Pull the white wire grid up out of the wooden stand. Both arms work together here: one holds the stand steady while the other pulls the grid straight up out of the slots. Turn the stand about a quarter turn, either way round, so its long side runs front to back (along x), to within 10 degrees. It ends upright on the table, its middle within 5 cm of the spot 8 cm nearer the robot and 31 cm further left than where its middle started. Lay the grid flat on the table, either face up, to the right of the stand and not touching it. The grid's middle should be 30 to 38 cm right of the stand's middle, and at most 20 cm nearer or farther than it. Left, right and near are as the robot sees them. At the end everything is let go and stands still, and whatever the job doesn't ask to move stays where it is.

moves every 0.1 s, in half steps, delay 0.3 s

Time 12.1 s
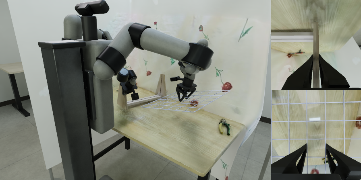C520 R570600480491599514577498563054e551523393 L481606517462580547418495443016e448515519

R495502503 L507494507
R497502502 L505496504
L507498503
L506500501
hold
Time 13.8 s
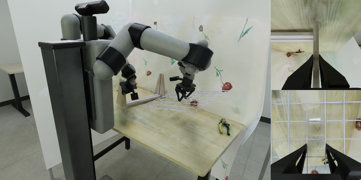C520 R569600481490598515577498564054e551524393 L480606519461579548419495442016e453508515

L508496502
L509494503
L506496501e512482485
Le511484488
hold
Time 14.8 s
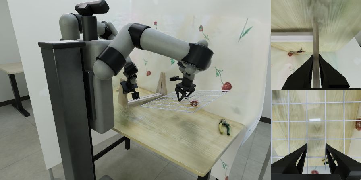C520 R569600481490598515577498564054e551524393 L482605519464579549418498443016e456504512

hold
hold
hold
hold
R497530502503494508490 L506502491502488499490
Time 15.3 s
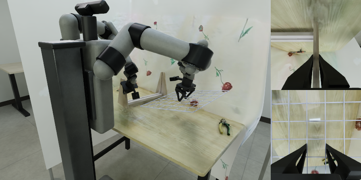C520 R569601481490598515577499564054e551526394 L482605519464579549418498443016e457505512

R494560506507490515490 L513504480503474498490
R490596511511486521490 L516508473503468498490
R483620514515480526490 L512512466500470500490
R480610510520480523490 L509518477500478500490
R479592501519484519490 L513524487502490499490
R487562499511492510490 L502526492
R498536508 L496522491
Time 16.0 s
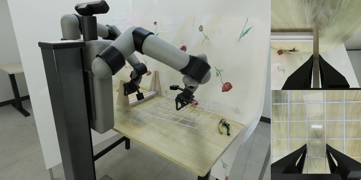C520 R566623484469592523566503575054e551537396 L485607514454579541434501425016e463510510

R502518511 L495512496e513492487
R504512509 L496504500e516480480
R505506504
R507500503 L502502496
R507496503
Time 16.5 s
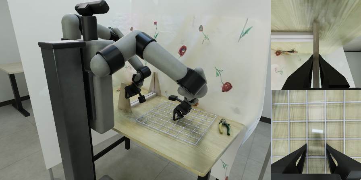C520 R563634484464590526563503578054e550546397 L485611513453579540435501424016e466512508

R507496503
R507496503
R505496504
R504498502
hold
hold
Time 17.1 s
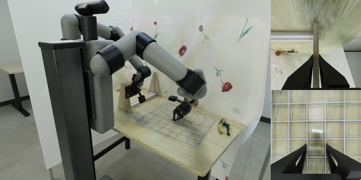C520 R564634484465590527563502577054e550547397 L486611513454579541435501424016e467511507

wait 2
R500494500500500500520 L500494500497500499535
R500490500500500500520 L500490500497498499535
R502466499498500497518 L498460501494500494529
R501448494494500494500 L493436497488500489509e470400479
R505428490486502485500 L498410504485498481500e443368470
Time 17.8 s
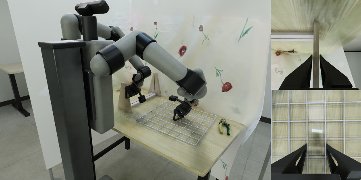C520 R564633485465590527563501578070e550545397 L486610514454579541435502424041e465506506

R502422484479502478500 L497396509484498479500
R499428487480500480500 L488394508479498475500
R504440488481500481500 L494392509477498472500
R502474484487500491500 L491422508483498480500
R496496486494500499500 L496456505492498488500
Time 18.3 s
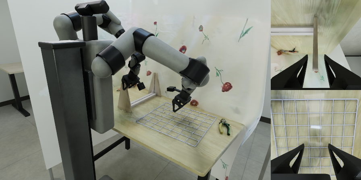C520 R564615487478595520563498577072e551535396 L485590513468590529435501424048e452486502

R495510484 L496482491492502495500
R496512483494502502500 L497486488492502498500
R495512484495502503500 L498484497
R494512487 L498488494496502498500
R497510488 L499488491495502496500
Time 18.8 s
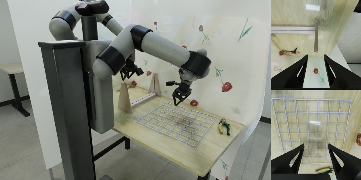C520 R566609487484597517563497577072e552531396 L484578515477595521436501423048e435474498

R497506492 L497488492493502497500
R498504494 L498488494493502497500
L498494494
L497498492
L499500491
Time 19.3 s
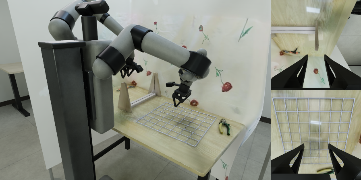C520 R565611486483597515564499577072e552531396 L484575516480596519436502423048e432473497

L497500492
L499500491
L499500491
L498500494
L500500496
hold
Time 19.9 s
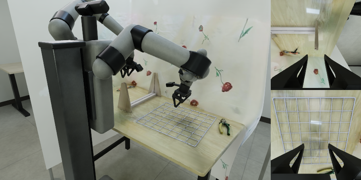C520 R565611485483597515564499577072e552531396 L484575515480596518436501423048e431472497

hold
hold
hold
hold
hold
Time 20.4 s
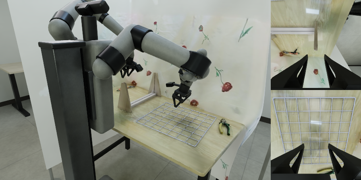C520 R565611485483597515564499577072e552531396 L484575515480597517435500424048e431472497

hold
hold
hold
hold
hold
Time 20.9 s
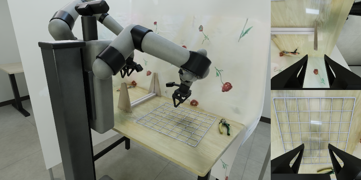C520 R565611485483597515564499577072e552531396 L484575514480597517435500424048e431472497

hold
hold
hold
hold
hold
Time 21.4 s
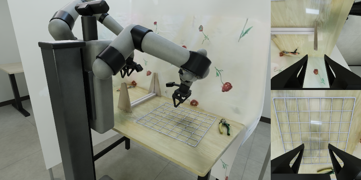C520 R565611485483597515564499577072e552531396 L484575514480597517435500424048e431472497

done
